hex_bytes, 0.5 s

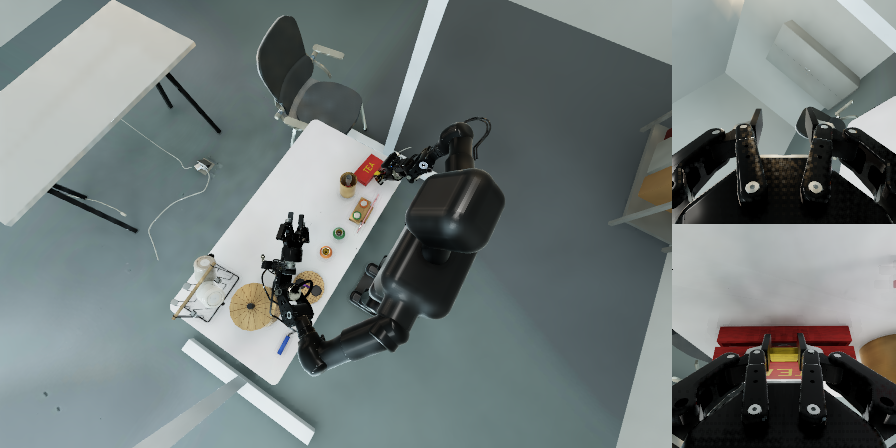R 216 1259 656, -43 82 36, -64 0 -76, 30. L -141 919 316, 10 -20 98, 62 78 10, 48. Camera 1297, 0 95 30, 100 0 0

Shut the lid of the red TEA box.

8207FB8218057E1805750800800800800800800732
